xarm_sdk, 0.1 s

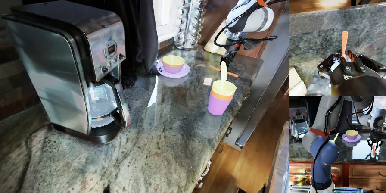R 454 -360 16, 0 3 -100, 12 99 3, 33. Camera 257 546 422, 53 -60 -60, -75 -66 1
arm.set_servo_cartesian([454.1, -360.3, 15.7, 178.1, -0.4, 173.3])
arm.set_gripper_position(313)

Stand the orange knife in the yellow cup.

arm.set_servo_cartesian([449.5, -363.1, 7.5, 180.0, -0.1, 173.3])
arm.set_gripper_position(312)
